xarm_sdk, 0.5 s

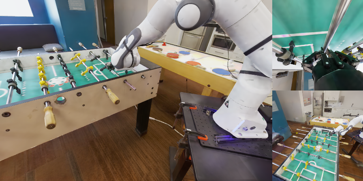R 736 -359 75, 51 -35 -79, 70 71 14, 17. Camera 417 503 484, 11 -83 -55, -98 -16 6
arm.set_servo_cartesian([736.1, -359.3, 74.7, 170.2, 37.1, 129.5])
arm.set_gripper_position(162)

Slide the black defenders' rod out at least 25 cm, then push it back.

arm.set_servo_cartesian([804.0, -417.3, 70.9, 169.1, 44.5, 127.3])
arm.set_gripper_position(0)
